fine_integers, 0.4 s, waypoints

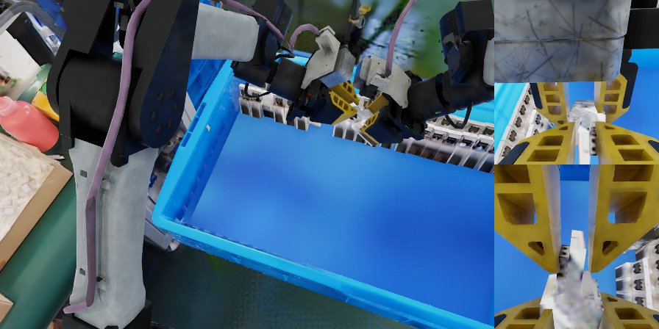R 426 -4 191, -2 70 -71, 100 -1 -3, 24. L 425 28 224, -1 -91 -40, -100 0 3, 13. Camera 56 14 745, 40 25 -88, 28 -95 -14
42611,-413,19116,-17719,-17380,-6990,2442,42519,2832,22448,15158,-14876,9537,1345

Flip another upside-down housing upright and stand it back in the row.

42824,-438,19213,-17749,-17474,-7058,4560,42585,2961,22342,15234,-14996,9513,0
